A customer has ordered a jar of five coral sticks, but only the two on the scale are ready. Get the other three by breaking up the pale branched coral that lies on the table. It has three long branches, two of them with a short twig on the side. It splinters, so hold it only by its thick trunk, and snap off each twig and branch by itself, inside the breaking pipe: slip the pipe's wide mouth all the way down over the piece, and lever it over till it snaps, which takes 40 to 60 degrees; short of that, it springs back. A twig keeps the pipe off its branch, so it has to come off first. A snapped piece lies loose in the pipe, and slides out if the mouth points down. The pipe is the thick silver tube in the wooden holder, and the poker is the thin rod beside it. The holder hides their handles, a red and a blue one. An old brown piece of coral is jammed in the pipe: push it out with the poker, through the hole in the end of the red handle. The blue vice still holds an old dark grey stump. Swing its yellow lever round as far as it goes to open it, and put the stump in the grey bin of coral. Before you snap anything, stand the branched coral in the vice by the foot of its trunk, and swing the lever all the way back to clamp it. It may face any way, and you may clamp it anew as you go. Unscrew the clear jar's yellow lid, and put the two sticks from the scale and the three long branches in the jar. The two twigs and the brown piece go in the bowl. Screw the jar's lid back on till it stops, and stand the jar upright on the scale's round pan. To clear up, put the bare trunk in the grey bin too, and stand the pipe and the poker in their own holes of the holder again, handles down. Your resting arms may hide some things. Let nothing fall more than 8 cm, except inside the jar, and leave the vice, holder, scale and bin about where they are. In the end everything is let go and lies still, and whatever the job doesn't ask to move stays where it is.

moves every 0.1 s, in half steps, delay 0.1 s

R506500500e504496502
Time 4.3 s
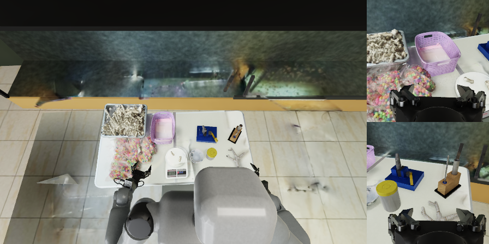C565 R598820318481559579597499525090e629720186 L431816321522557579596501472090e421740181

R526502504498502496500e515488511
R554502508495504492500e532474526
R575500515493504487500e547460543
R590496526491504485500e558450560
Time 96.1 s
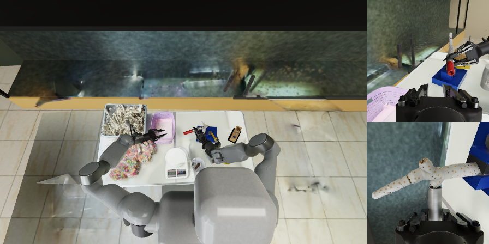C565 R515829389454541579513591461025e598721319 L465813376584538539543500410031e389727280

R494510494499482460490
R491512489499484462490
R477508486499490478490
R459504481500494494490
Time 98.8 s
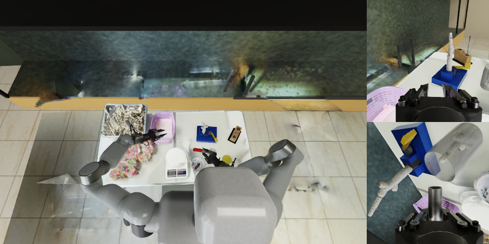C565 R530828347445545570459559430025e621716307 L465813376584538539543500410031e389727280

R524504502496500528490
R518504501497500520490
R510500503499502510490
R508504501
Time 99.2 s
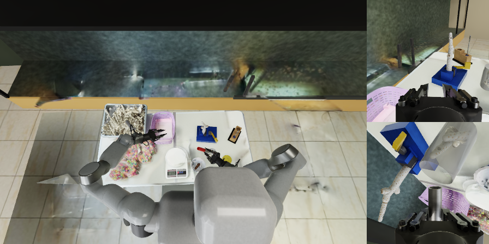C565 R533827347437535569449548429025e624719303 L465813376584538539543500410031e389727280

R504502500
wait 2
R491474507500500494490
R479448515501502490490
R469408546501504510490
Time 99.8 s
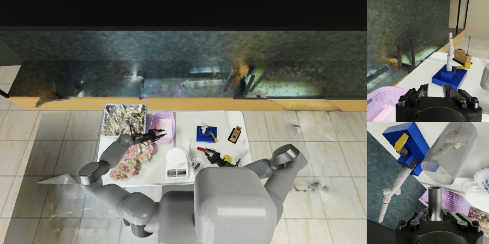C565 R533825348439537570450550430025e625718302 L465813376584538539543500410031e389727280

R469390572500508528490
R474388592504514530490
R466388592508516531490
R461400598514522529490e490522503
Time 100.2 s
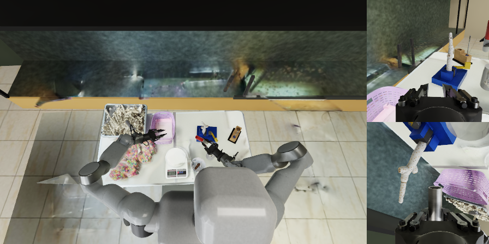C565 R528808360439528574439542433025e627711303 L465813376584538539543500410031e389727280

R461408606518528527490e475544510
R473440606518532523490
R481462607521532517490
R487486581515526509490
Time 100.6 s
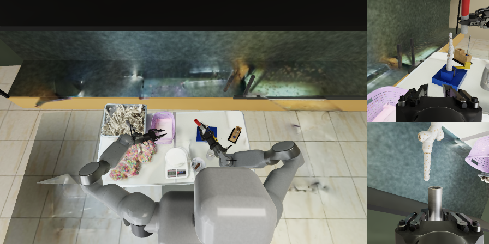C565 R523789381451508587420536452025e622717305 L465813376584538539543500410031e389727280

R488498555510518505490e462552505
R492502526504508502490e484534495
R499504508
hold
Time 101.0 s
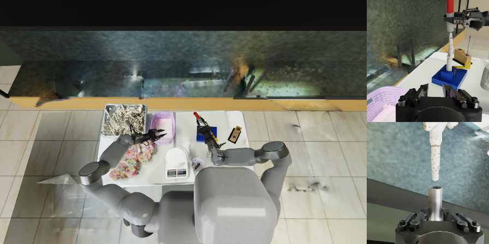C565 R522788394464498593412535467025e614726308 L465813376584538539543500410031e389727280

hold
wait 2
R500512500
R502524500
R510538501
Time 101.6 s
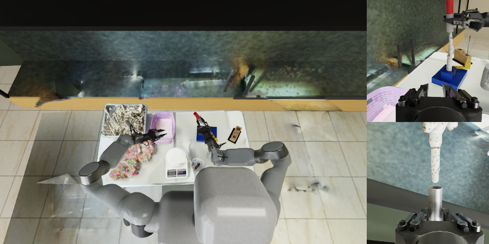C565 R522789394464498593412535467025e614727307 L465813376584538539543500410031e389727280

R514544499e501534480
R518550499e502540476
R524554500
R520552497
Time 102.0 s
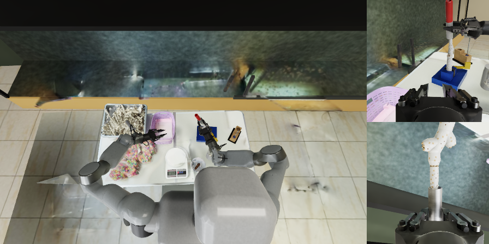C565 R525796395464498593412535467025e613733305 L465813376584538539543500410031e389727280

R516548497
R502528496505498488490e499524484
R492514495508498476490e503514488
R488510493508498472490
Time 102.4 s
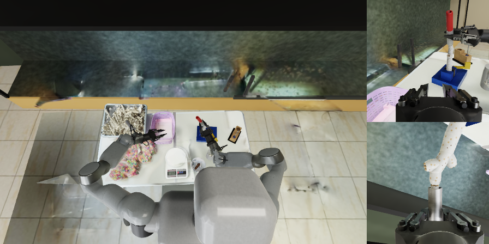C565 R527803395464498593415541468025e612737303 L465813376584538539543500410031e389727280

R485508491508496472490
R481508491508494470490
R481510491510494469490
R483510491510494469490
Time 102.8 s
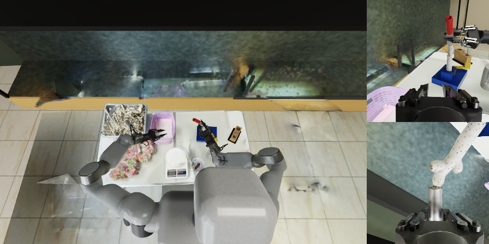C565 R525805394462500592426560470025e612736304 L465813376584538539543500410031e389727280

R483512491508494470490
R482514493508496470490
R485514491510496469490e476484524
R483516491513494463490e472480530
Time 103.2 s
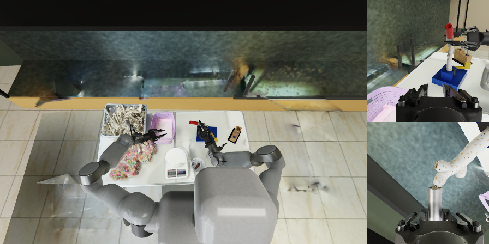C565 R523807393460502592442577473025e609735306 L465813376584538539543500410031e389727280

R482516493515492457490
R484514495515494455490
R488518495515494455490
R486518493515494457490e460480531
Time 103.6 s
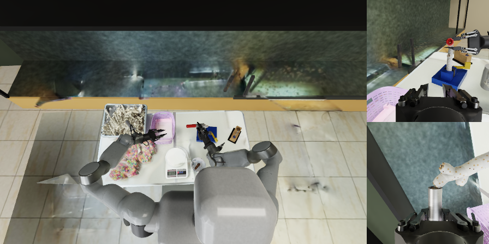C565 R520811391458506590471593480025e604732311 L465813376584538539543500410031e389727280

R488520493515494457490e456478533
R468506492510494475490
R457496489502498494490
R468494492
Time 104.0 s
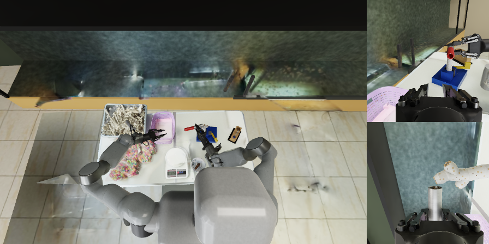C565 R518814390457509590493599486025e598729315 L465813376584538539543500410031e389727280

R484498493
hold
hold
hold
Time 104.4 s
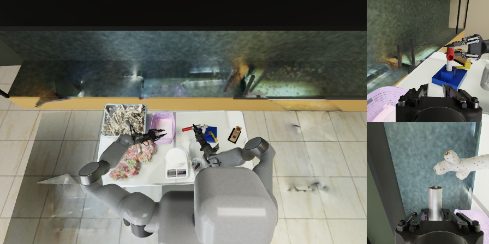C565 R514813389457509590493599486025e597730316 L465813376584538539543500410031e389727280

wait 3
R527508488494508498490
R552516473486516493490
R589524456477526490490
R614528449469532488490
R626530446465538490490
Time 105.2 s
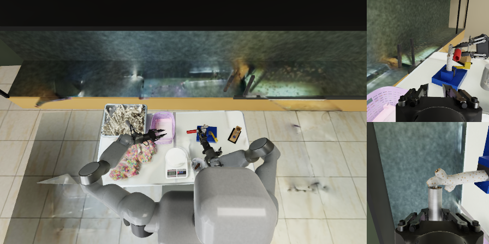C565 R526818382471523593497597475025e603728314 L465813376584538539543500410031e389727280

R628528448462540491490
R624526450460540493490e542450495
R623522454458540493490e528436506
R606512467460538495490
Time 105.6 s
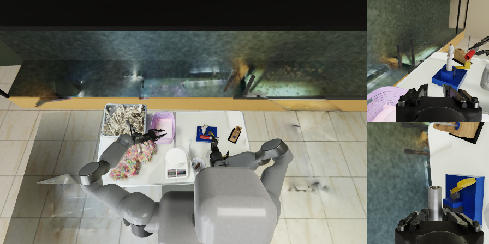C565 R549826372497548588493588452025e613722310 L465813376584538539543500410031e389727280

R600512473460540499490
R590510480458540505490e515420509
R581506487459540509490e503406516
R562494504463536512490
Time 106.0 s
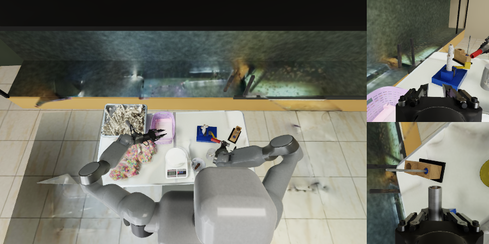C565 R572832361521577561473564428025e619708310 L465813376584538539543500410031e389727280

R547496509465536516490
R531498512466540524490e498436506
R515498515468540528490e487438511
R490492525474538528490
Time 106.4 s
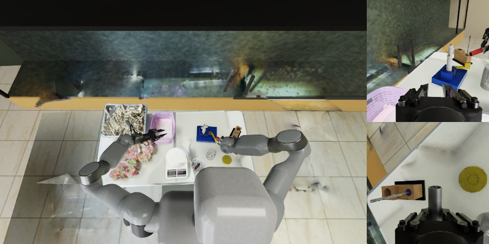C565 R578834358520594529445535424025e619696312 L465813376584538539543500410031e389727280

R470496522478538533490
R441500516483540537490e485486509
R429502511487544539490e481488513
R405502508491540538490
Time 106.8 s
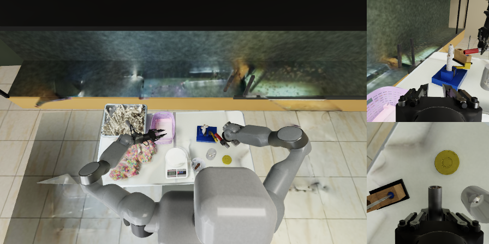C565 R571834360503599511422510438025e618692313 L465813376584538539543500410031e389727280

R389506505495542538490
R388506495506536536490
R404504490516530533490e515524489
R447498482526516526490e530512476
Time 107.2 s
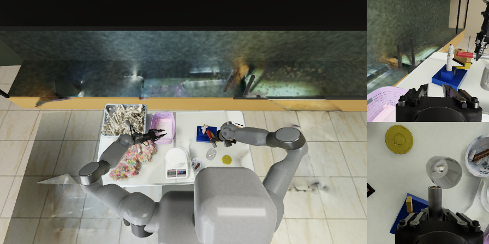C565 R546835362477596516408483465025e618696312 L465813376584538539543500410031e389727280

R487494483535502514490
R509494483537500513490
R507494482535500514490
R511496479535502512490
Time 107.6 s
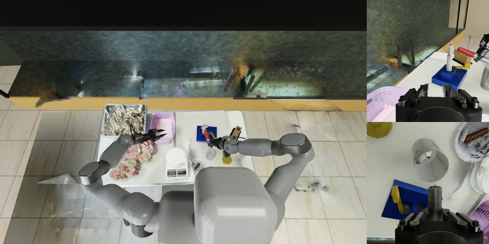C565 R541832362465584542409481462025e625700307 L465813376584538539543500410031e389727280

R511496479537502513490
R508498472535500512490
R512502473535500512490
R510504477527500510490
